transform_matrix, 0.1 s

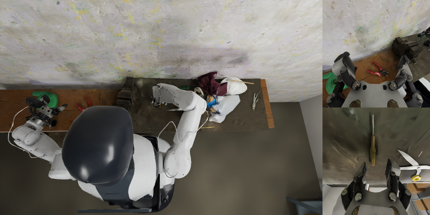R 415 -178 42, -1 -1 -100, 8 -100 1, 57. L 351 452 354, 89 -37 -26, -38 -92 1, 120. Camera 75 -176 1242, 24 0 -97, -1 -100 0
right matrix: 0.997 0.079 -0.008 0.415 0.078 -0.997 -0.013 -0.178 -0.009 0.012 -1.000 0.042; gripper: 0.057
left matrix: 0.241 -0.382 0.892 0.351 -0.093 -0.924 -0.370 0.452 0.966 0.006 -0.258 0.354; gripper: 0.120

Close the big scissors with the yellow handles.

right matrix: 0.972 0.234 -0.030 0.407 0.232 -0.971 -0.057 -0.210 -0.042 0.049 -0.998 0.050; gripper: 0.058
